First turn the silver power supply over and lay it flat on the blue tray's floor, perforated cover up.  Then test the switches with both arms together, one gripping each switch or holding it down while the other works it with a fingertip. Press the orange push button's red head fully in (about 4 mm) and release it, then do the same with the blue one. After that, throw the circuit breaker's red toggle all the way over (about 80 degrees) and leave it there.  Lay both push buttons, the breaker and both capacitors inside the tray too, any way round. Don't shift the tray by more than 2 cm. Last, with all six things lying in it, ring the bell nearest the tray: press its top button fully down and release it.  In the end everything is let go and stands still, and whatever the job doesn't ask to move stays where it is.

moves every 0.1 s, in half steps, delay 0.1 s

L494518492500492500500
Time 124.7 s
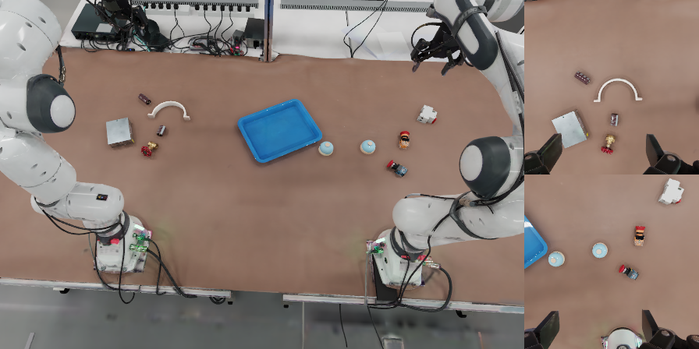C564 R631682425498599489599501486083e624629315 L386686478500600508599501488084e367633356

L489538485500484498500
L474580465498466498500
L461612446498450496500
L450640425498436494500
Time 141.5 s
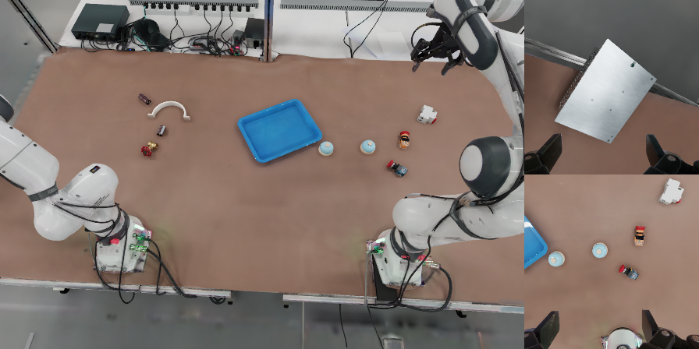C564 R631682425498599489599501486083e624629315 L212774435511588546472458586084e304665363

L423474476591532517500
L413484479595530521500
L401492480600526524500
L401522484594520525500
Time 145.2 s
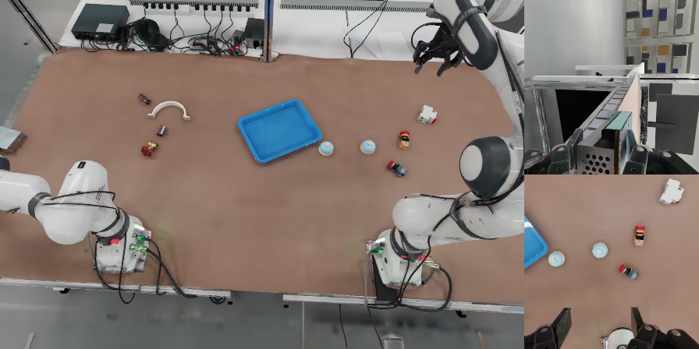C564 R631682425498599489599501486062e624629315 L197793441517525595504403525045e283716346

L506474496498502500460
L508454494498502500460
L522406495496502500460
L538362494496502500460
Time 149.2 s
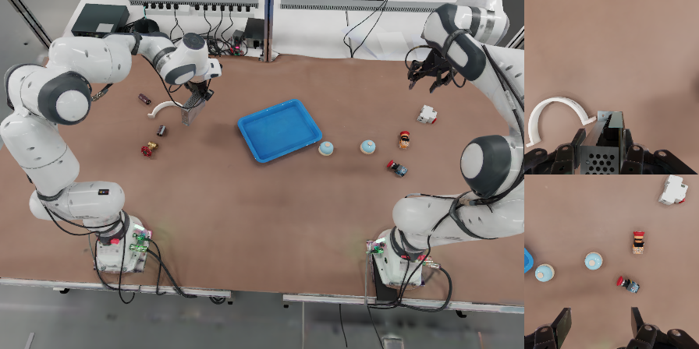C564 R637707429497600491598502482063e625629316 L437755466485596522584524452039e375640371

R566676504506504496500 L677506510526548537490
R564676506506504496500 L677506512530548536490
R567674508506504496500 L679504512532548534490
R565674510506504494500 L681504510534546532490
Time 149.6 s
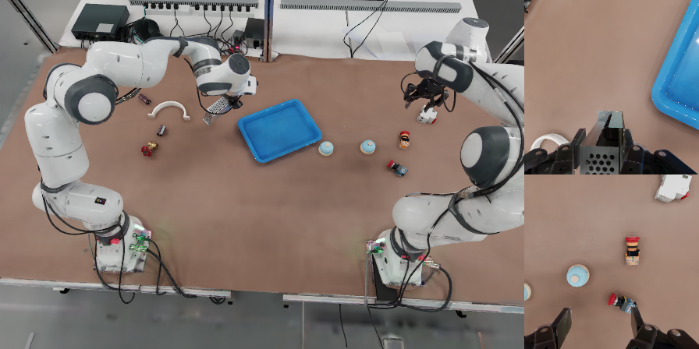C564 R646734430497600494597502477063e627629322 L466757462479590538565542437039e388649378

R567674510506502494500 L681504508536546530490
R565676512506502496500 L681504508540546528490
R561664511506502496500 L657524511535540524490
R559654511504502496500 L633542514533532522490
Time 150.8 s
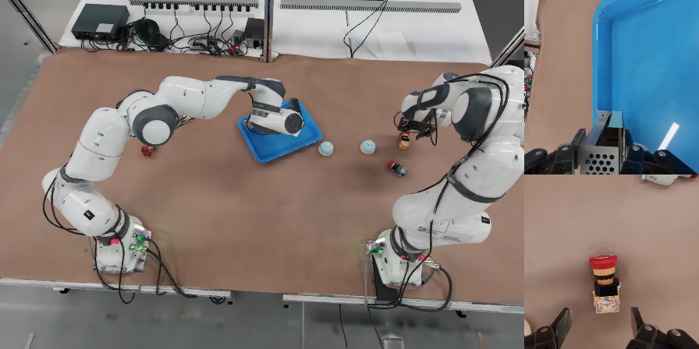C564 R661781433500600498596500472063e635637350 L509775457482574564532567432039e418675381

R510498503 L501474524512504505490
R510498503 L501476522512504505490
R508498504 L499480518510504505490
R504498504 L499486510506502504490
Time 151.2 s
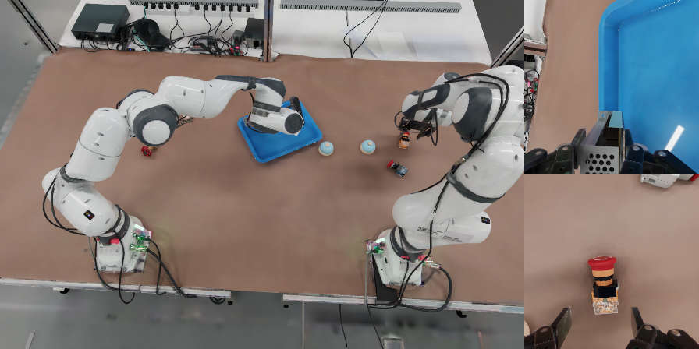C564 R661781433500600499596500472063e635637350 L509773459482572567530569434039e418675381

L498492504
L498496502
hold
hold
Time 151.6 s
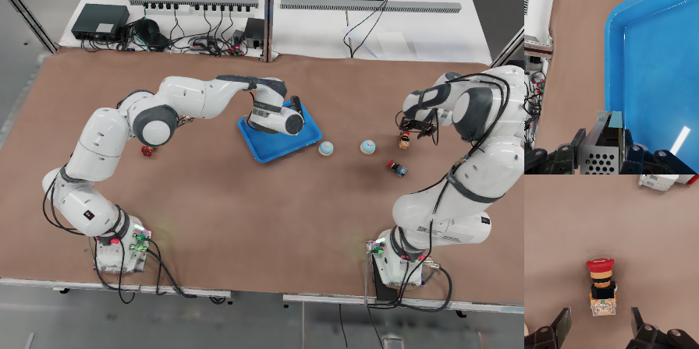C564 R662781434500600499596500473063e635637350 L509772460482570569529571435039e418675381

hold
R498520502502498500500 L502520500
R500538504502496500500 L506540500
R500564504 L508556500
R498584502500496502500 L510568499
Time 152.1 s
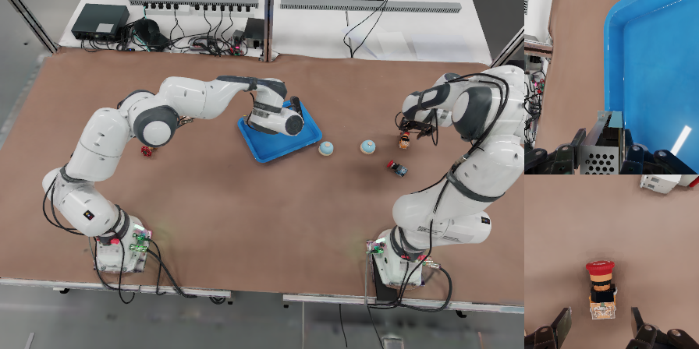C564 R662784435501600501597499474063e636638353 L509775460481570569528571436039e419676381

R496582500 L512560499
R496570500 L512548501
R496546502 L514528503
R496526502 L514514503500500494490
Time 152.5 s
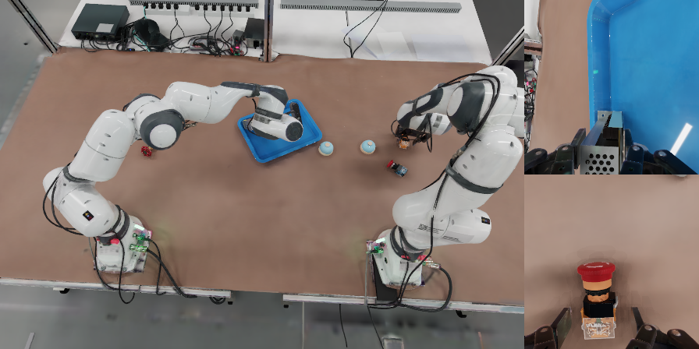C564 R662794434501600500597499476063e637642359 L509782460480570569527572436039e421680381

R496510504 L512508503500500494490
R496502502 L510510501500502494490
R496498502 L508510502
R496498502 L508512500
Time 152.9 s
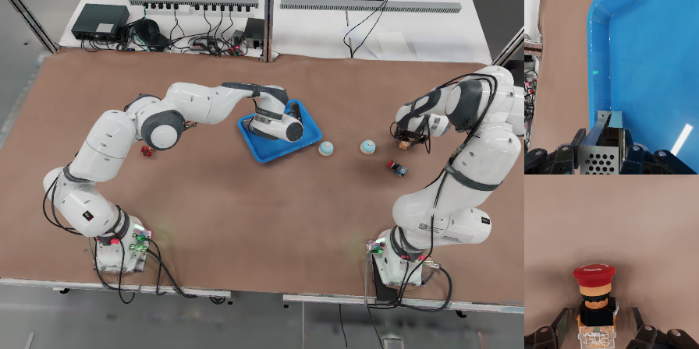C564 R663797434501600500597499476063e638644362 L509782460480569569528572436039e421680381

R494498500 L506510500
R494498500 L504508500
R496498500 L502508498
L502508498
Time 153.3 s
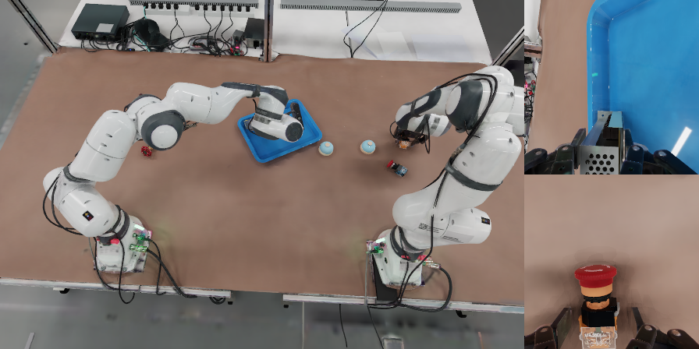C564 R662797434500600500597500476063e638644362 L510782460482570569529571436039e421681381

L502508498
L500508498
L500508498
L500508498
R498498498500500500460 L500508498496498502540
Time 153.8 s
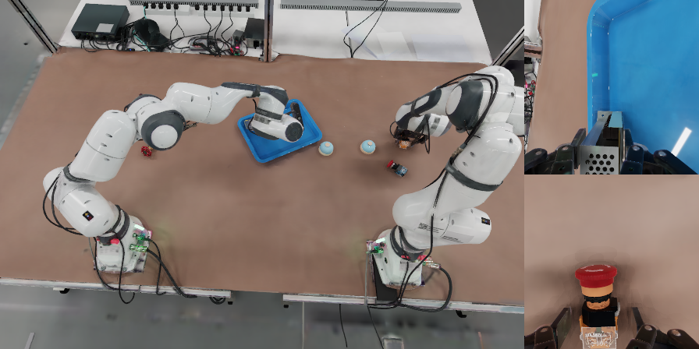C564 R662797434500600500597500475063e638644361 L510782460482570570529571436039e421681381

R498498498500500500460 L500508498496494504540
R500498498500500500460 L500510498494490508540
R500498498500500500460 L498508496493486512536
R500476498498500500464 L499512488491484515524
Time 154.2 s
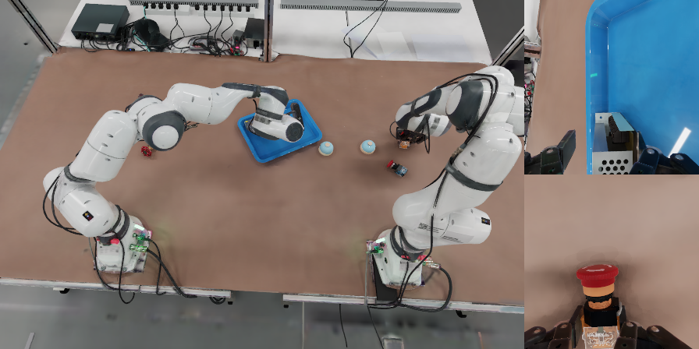C564 R662797434500600500597500475036e638643361 L510783461480569569529572437072e423683381

R500452498498500500464 L501518478489486515511
R488400499498496500464 L502524472489488513500
R478356499498492502490 L502528470491490511500
R440338501500478508490 L500526470491492511500
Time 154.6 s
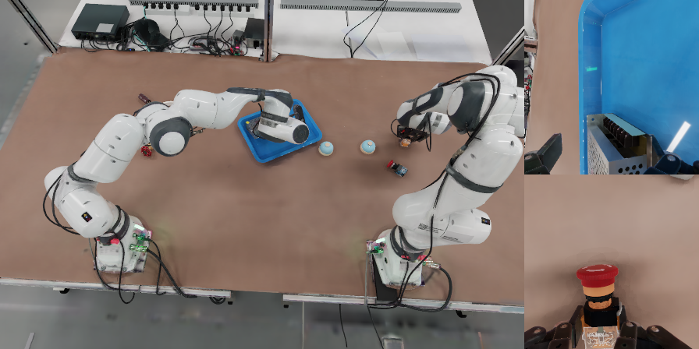C564 R662791435499600500597501476036e637641358 L512786459476569568530572437084e425688380

R408340501503466512490 L498522470490492509500
R362380504505452518490 L498512466490492509500
R332422506505442520490 L500502464492492508500
R314462507507434522490 L501490456492494506500
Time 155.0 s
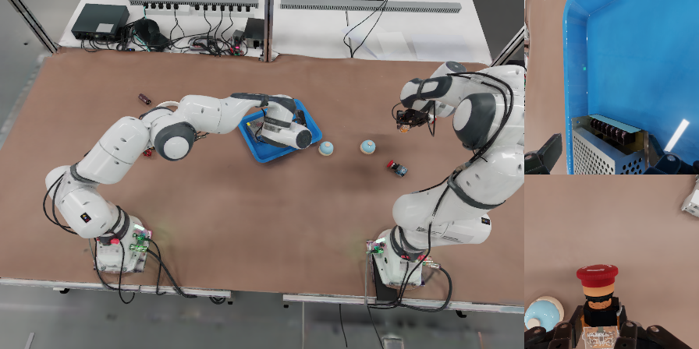C564 R648769439492600503599508494036e632634344 L514790457475569568529572437084e428692379

R308486507509432524490 L503482450490494507500
R308494509511432523490 L503448446490494507500
R312494511515432523490 L501412444490492507500
R315494517517432523490 L491372450476502497500
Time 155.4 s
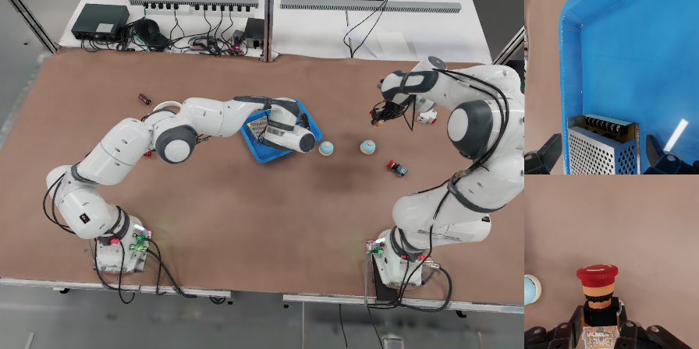C564 R618766441478597504593520530036e627633341 L517788452475569568529572437084e428690377

R315494525521432523490 L480344459463514490500
R314494533525434523490 L457340480447532477500
R312498541527434522490 L434350496434544466500
R310500543531436522490 L412368505431554458500
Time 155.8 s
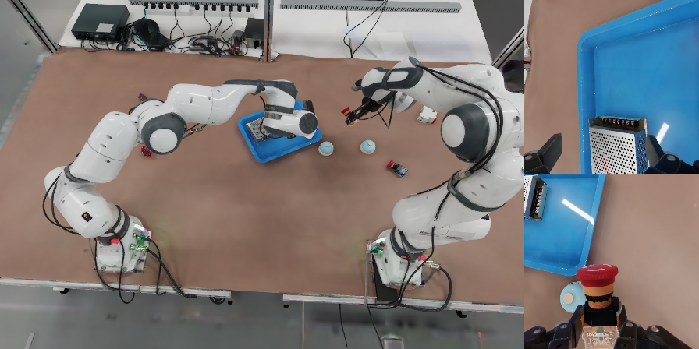C564 R590763443464593505573525563036e623633343 L522769450489581558530559425084e420678379

R308502545531438522490 L402384506435558454500
R308504545535438522490 L410400495443560449500
R306504545535440522490 L423408484447562445500
R316504545535444520490 L441414477455560443500
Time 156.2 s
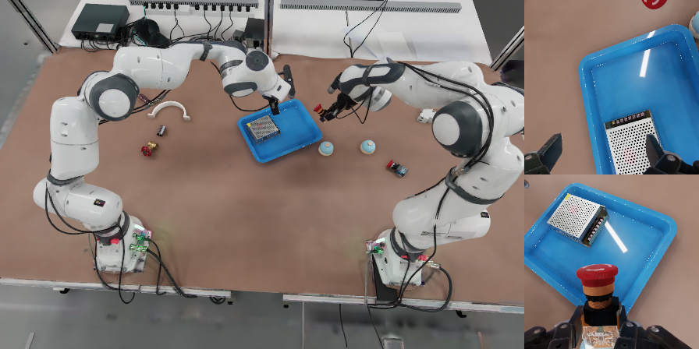C564 R561761447452587507545518588036e620636349 L512750457526592528517525405084e392661390

R326504544535450520490 L455412479461558440500
R364506540527462516490 L477426477469546448500
R398508534521474513490 L497440474473538453500
R435508528512484507490 L512458467480528463500
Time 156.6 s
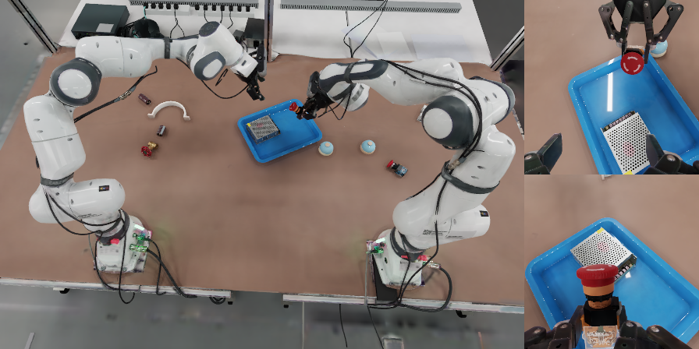C564 R538761450442581508519505598036e617641358 L502738461552585505497507400084e369662397

R457508522508490506490 L520470461482522473500
R473506516504496504490 L522474459487516483500
R481506513 L518474463491512488500
R484506509 L514474467494510492500
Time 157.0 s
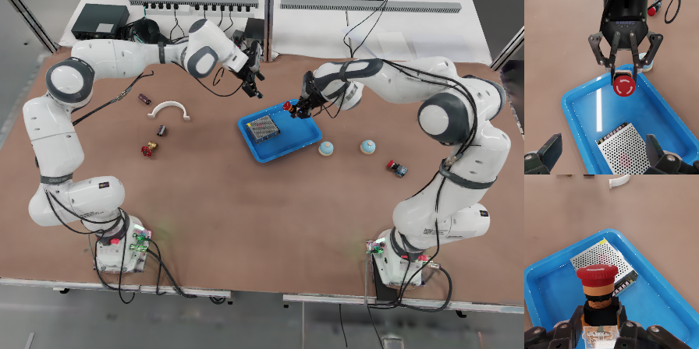C564 R532761452439579508513500599036e616643361 L502737460561579496491502400084e362668401

R486506509 L508474471496510492500
R486506509 L506476472496510494500
R486506509 L506478472494510494500
R486506507 L503482476496508496500
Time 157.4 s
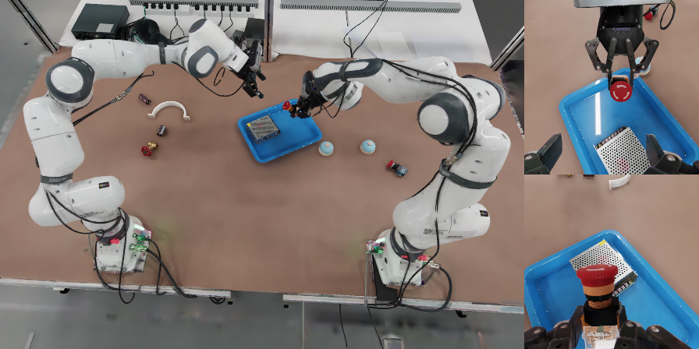C564 R532761453439579508513500599036e616644362 L504735459563578495490502401084e362668402

R490506505 L499492480496506498500
R496506504 L493500486
L493504490
R504500502 L494504494
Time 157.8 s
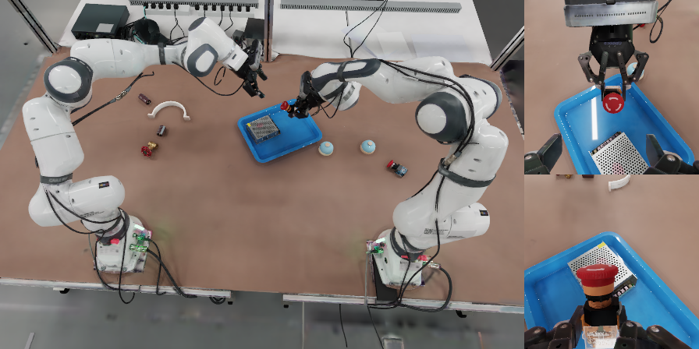C564 R530762453439579508514500599036e616645363 L504733457564576492487500401084e362668401

R504498500 L498502496
R502496498
R502498496
R502498496
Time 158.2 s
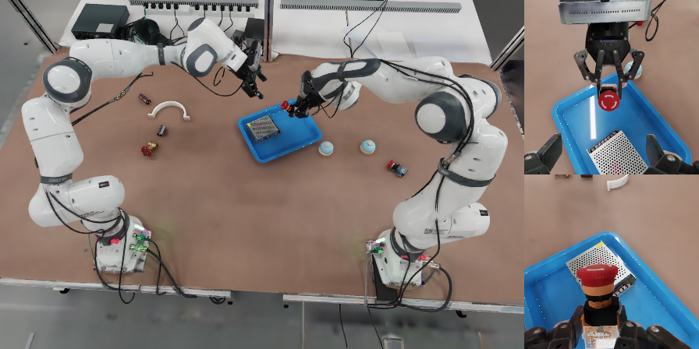C564 R530762454439579508514500599036e616645363 L504733456564577491486500401084e361668401

R502498496
R502498498
R502498498
R502496498
R502496496
R502496496
R502496496
R502496496
R502498496
R502498496
R502500496
R502500496
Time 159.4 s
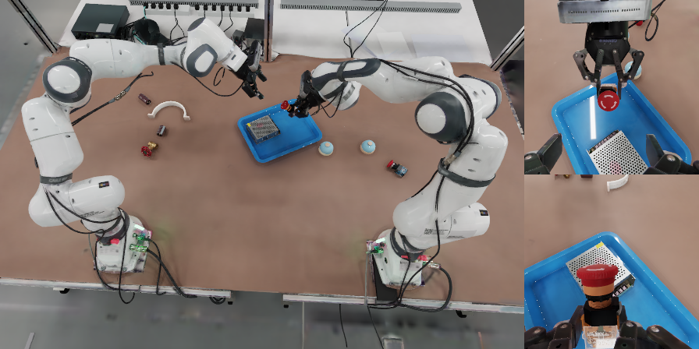C564 R530761454439579509514500599036e616645363 L504733456564577491486500401084e361668401

R502502496
R502502496
R502502496 L512510501500500500460
R502502496 L524520501500500500460
L538532498500500500460
L550542499500498500460
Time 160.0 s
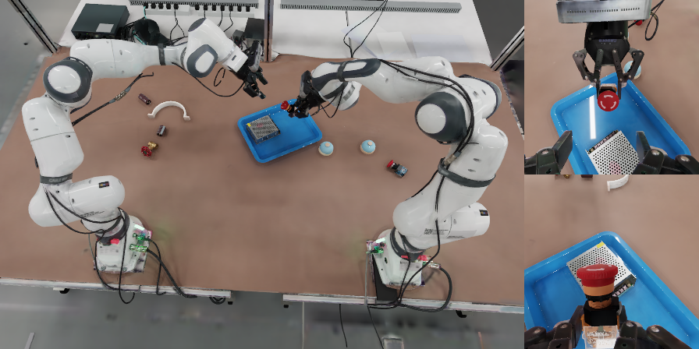C564 R530762453439579508514500599036e616645363 L504735455563577490486499401051e363669402

L560544505500498498460
L565544508500496498460
L565542512500496496475
L563542514502496496490
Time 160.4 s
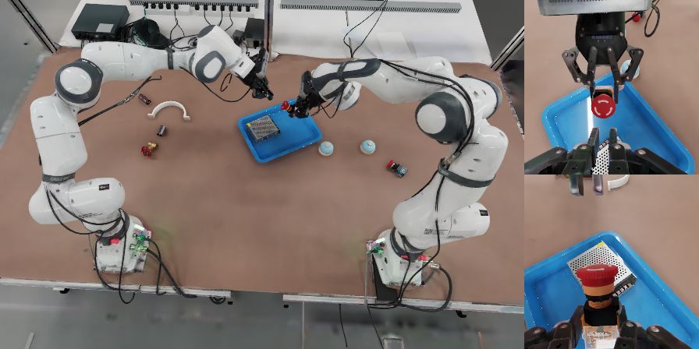C564 R530762453439579508514500599036e616645363 L510740453562577489484499401006e368671403

L561542515502496498500
L559544515502494498500
R490490499 L559546515504494498500
R480480499 L559546513504494498500
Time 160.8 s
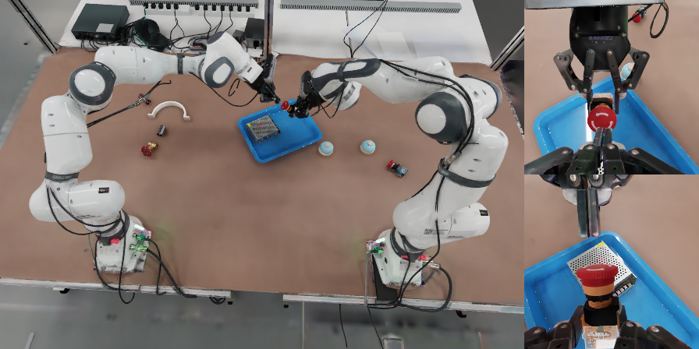C564 R530762453439579508514501599036e616644363 L518747453563577488484498401001e375675404

R468468498 L559548513504496500500
R460460498 L557548513504496500500
R454460501 L553544515504496500500
R444454497 L551548511504496500500
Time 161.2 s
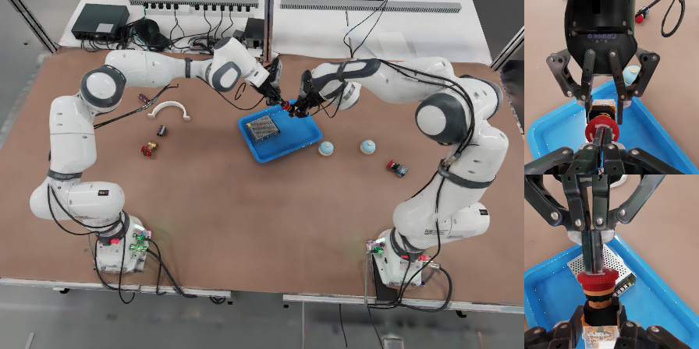C564 R531761454440580509516501599036e615644362 L523750453563577489485498401001e380678405

R436452494502494504490 L545546507
R431452492504494506490 L540544504
R427450490504492506490 L536542502
R425448490504492506490 L534540502
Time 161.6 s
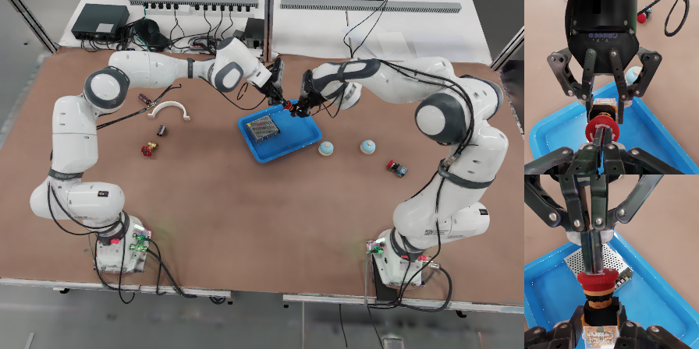C564 R533761454442581509517501599036e615644362 L524751454563577489485498401001e381679405

R425448490504492506490 L534540502
R425448490504492506490 L534540502
R425448490504492508490 L534540502
R425448490504492508490 L534540502
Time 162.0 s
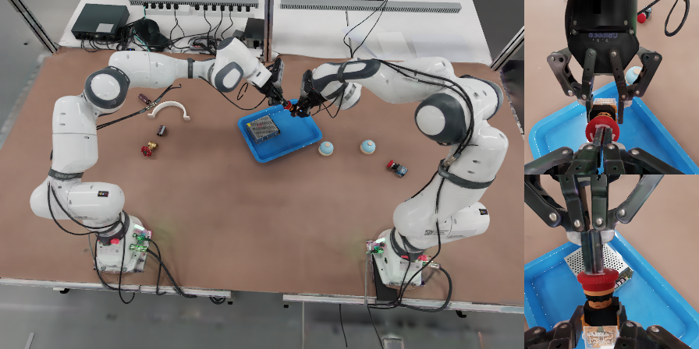C564 R533761454442581509517501599036e615644362 L524751453563577489485498401001e381679405

R443464491504492508490 L518524505504496500540
R459480492504492508490 L500508506504496500540
R481500491500498504490 L473482510504496500540
R506518498496504500490 L444456509504498500539
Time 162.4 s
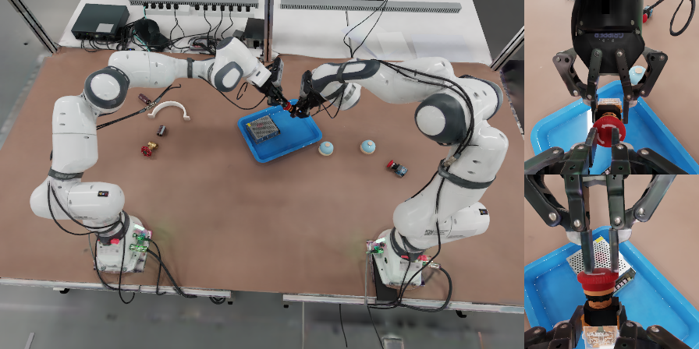C564 R532762453442581508516502599036e615644362 L523750455564576490486498401027e379678405

R524526499483522489490 L406444511506502504527
R536534496473538478490 L369446516509504510514
R542536494468548466490 L327476526515510517500
R535530490468552462490 L305504531517514525500
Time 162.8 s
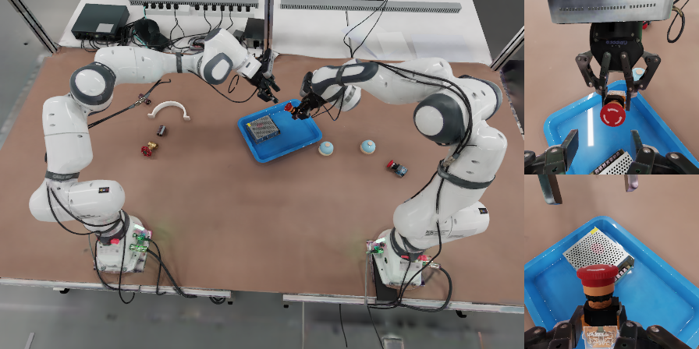C564 R537766452450586506532512594036e613644361 L511742459565576490486499401054e369675404

R533526486470556460490 L295528532520516527500
R533526486472558460490 L297536532520518529500
R537532490476562457490 L303538531520518529500
R538540494477564455490 L306536533520520529500
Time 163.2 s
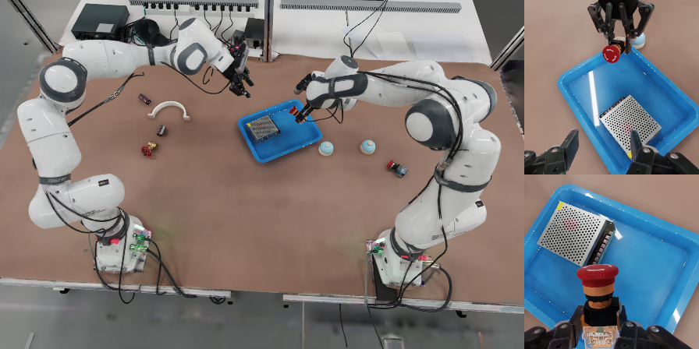C564 R542769449468595504559517579036e608643359 L485744466557582490479503402054e355669401

R538558498481566455490 L306536535520520529500
R536574500485568453490 L304534539522520531500
R523604509492550462490 L304534541522520531500
R511630515496532472490 L302534541522520533500
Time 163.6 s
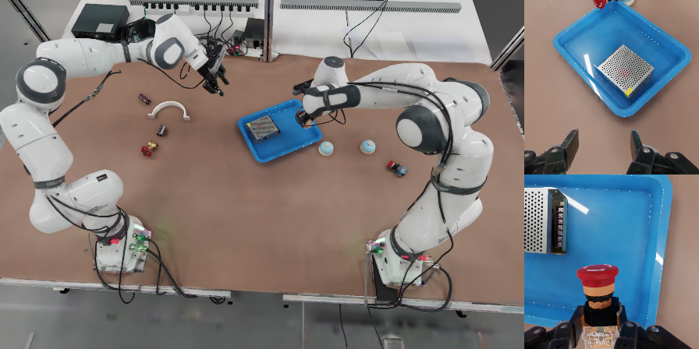C564 R549776445493600500588506547036e602645358 L454750473547588491469507405054e342666396

R499630522499514484490 L302534541520520533500
R496620528501504490490 L302534543520520533500
R492590533506498494490 L300534546518522533500
R490562531506496496490 L298536548518522535500
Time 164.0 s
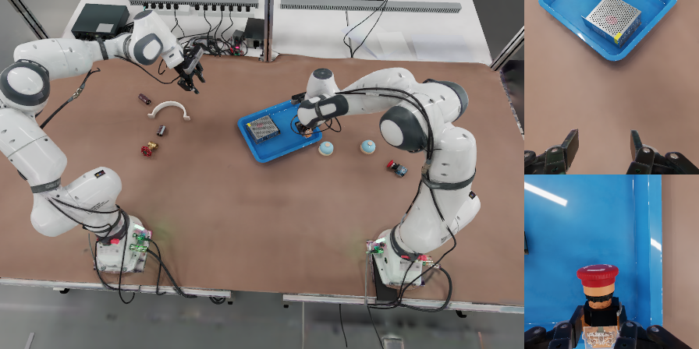C564 R551789444499600497592502539036e597650363 L431754479539592492460509409054e334664392

R488538529506494498490 L299536550516522535500
R487524525506494498490 L299532554516522535500
R487520523506494498490 L299536558516522535500
R489522521506494498490 L301540557514522537500
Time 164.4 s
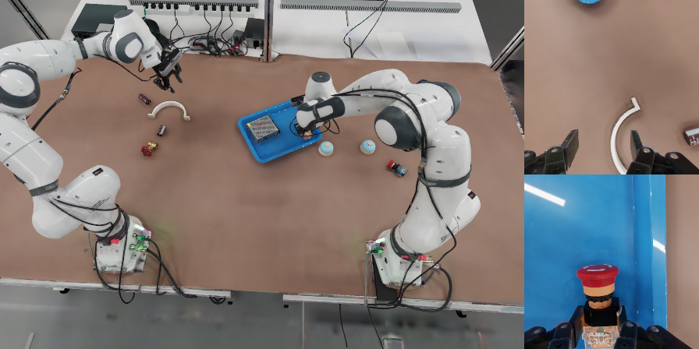C564 R551793445499600497592502539036e595653365 L403760485528596494450509414054e328664388

R491522519506494498490 L305554557512522537500
R491524519506494498490 L311566555512524537500
R491522517504494498490 L329576552510524533500
R491520513 L349584549508522532500
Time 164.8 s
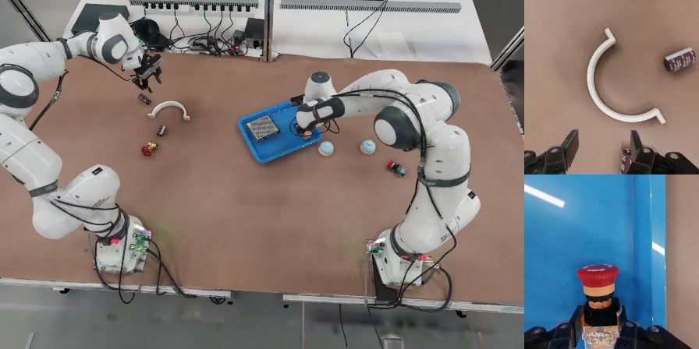C564 R550794447500600499592500540036e595654366 L372770492513599497440505420054e325666388

R492512508 L390574544507518526500
R494504504 L424564540507514520500
L458546536507512514500
L472532534507510510500
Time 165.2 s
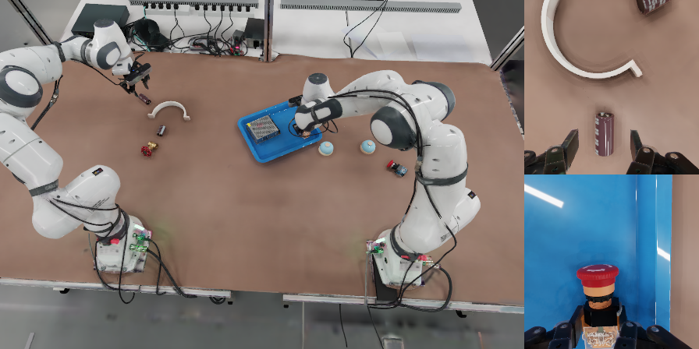C564 R550796448500600500591500541036e594655367 L359778494504600496435500424054e324668389

R500500496 L480520531508508508500
R500500496 L484512531508506508500
R500500496 L484510527508506508500
R500500496 L486508527506506508500
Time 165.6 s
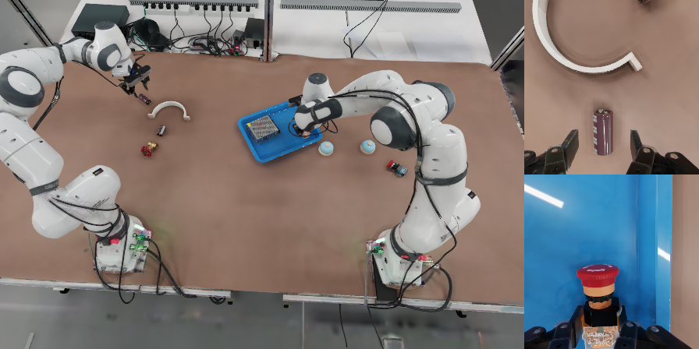C564 R550796448500600500591500541036e594656367 L358780495504600497434500425054e324670390

R500500496 L485508525506504508500
R500500496 L485508525506504508500
L489510521506504506500
L495508514
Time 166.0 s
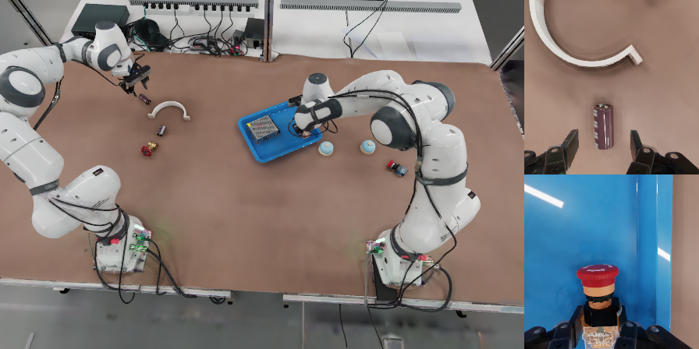C564 R550796448500600500591500541036e594656367 L356781497501600499433500426054e324670391

L498506508
hold
hold
hold
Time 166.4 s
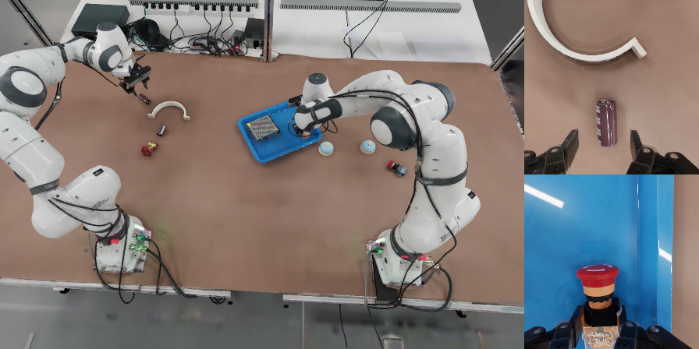C564 R549796448500600500591500541036e594656367 L356782499501600500432500426054e324671391

hold
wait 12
R502498498500500500514 L500516500500498500500
R502494498500500500514 L500534504500496500500
R502472498500500500514 L500560506
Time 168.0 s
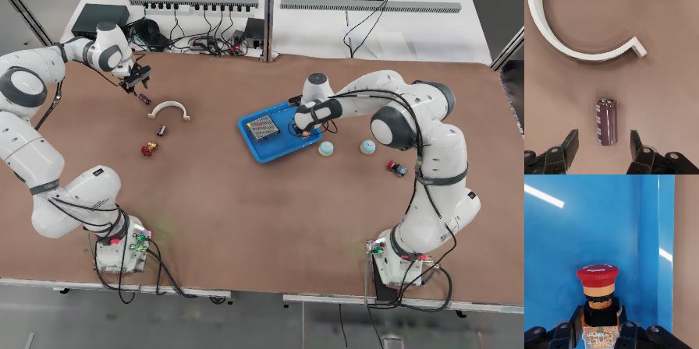C564 R549796448500600500591500541038e594655367 L356782499500600500432500426054e324672392

R502448498500500500511 L502584508498494500500
R506394500 L504586508
R514346497 L506578508
R543334482500496500500 L505556510
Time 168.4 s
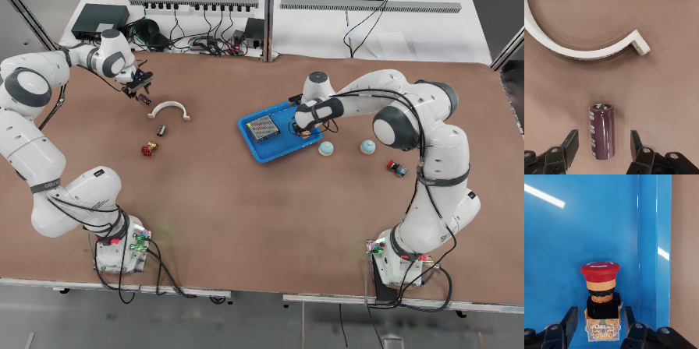C564 R549791447500600500591500542049e596653365 L355791498500600499433499426054e325675394

R572340468500492498500 L503536510
R619386443500486498500 L501520510
R652428425500480498500 L499512510
R673464414500476498500 L499508510
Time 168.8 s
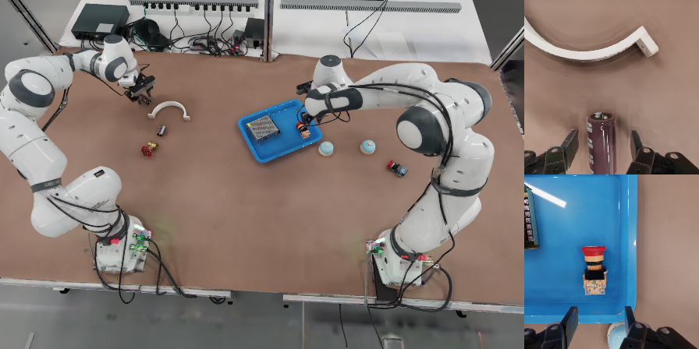C564 R561770442500600499589500545049e606641352 L356796498501600499433500426054e324678395

R681482409500474500500 L499510510
R679486414502474502500 L500510508
R675484416504474502500 L502510506
R672482418504474502500 L502506504
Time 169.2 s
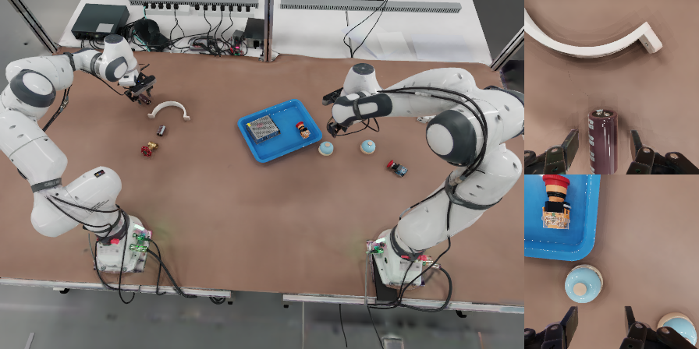C564 R585771430501600497584500554049e616634342 L356796499500600499434499425054e325678396

R668478418504474502500
R666482420506474504500
R666484424506474504500
R664496426506474504500
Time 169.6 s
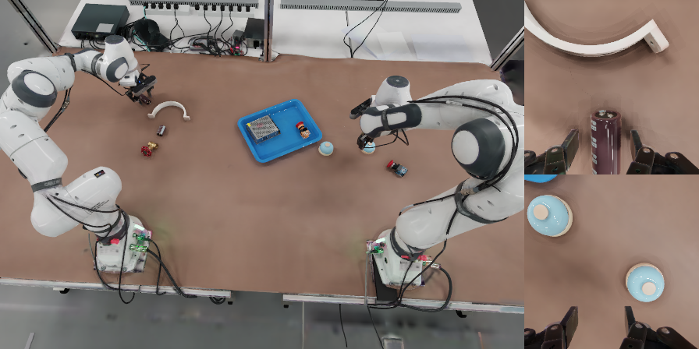C564 R612772416502600496577501564049e625630330 L356797500501600499434500424054e325679396

R664506426506474504500
R651520435506476504500
R639530444506478504500
R606528464506482502500
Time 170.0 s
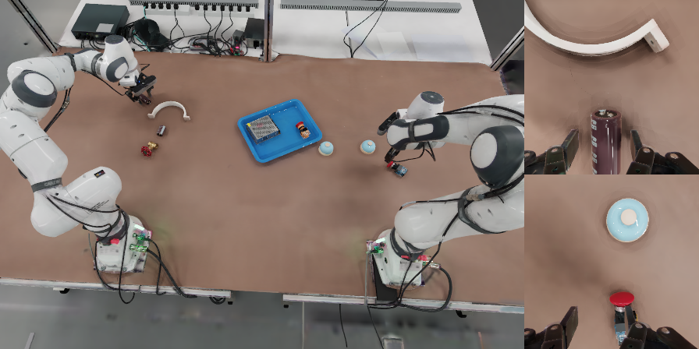C564 R639777402502600496568502573049e632629320 L356797500501600499434500424054e325679396

R579522479506486502500
R552512499506490500500
R539506510504492500500
R529500516504494498500
